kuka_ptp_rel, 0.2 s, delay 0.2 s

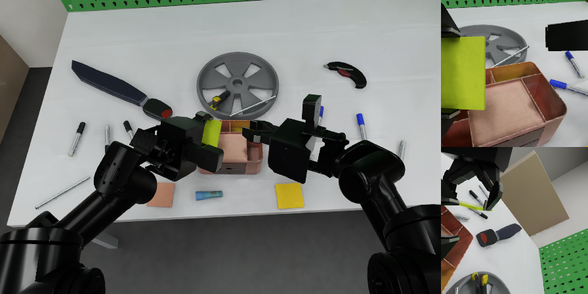R joints 13 -30 9 -128 -46 40 24, 382 -62 206, 48 85 -22, 72 -53 -44, 34. L joints -4 39 -37 -131 -52 25 -54, 402 54 171, 59 -46 -66, -63 25 -73, 74. Camera -1 -1 857, 46 2 -89, -3 -100 -4

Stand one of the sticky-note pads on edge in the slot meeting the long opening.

R: PTP_REL {A1 -2.81, A2 3.38, A3 2.35, A4 2.81, A5 -1.51, A6 2.51, A7 -1.82}
L: PTP_REL {A1 0.09, A2 -1.28, A3 -0.35, A4 0.23, A5 -1.08, A6 0.94, A7 0.75}
L: GRIP(32.8)
